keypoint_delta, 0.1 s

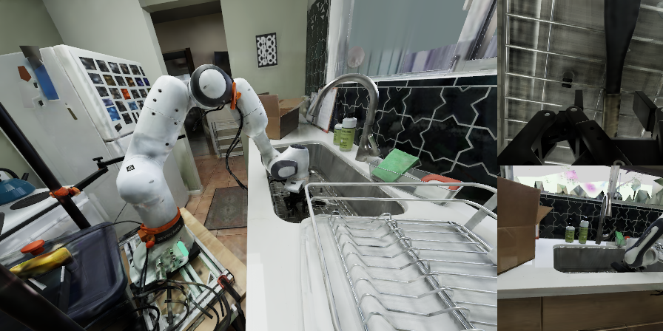R 175 581 614, 0 100 -2, 99 1 15, 54. Camera 627, -5 43 90, 99 13 0

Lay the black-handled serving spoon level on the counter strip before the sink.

R500500500504500501495500499
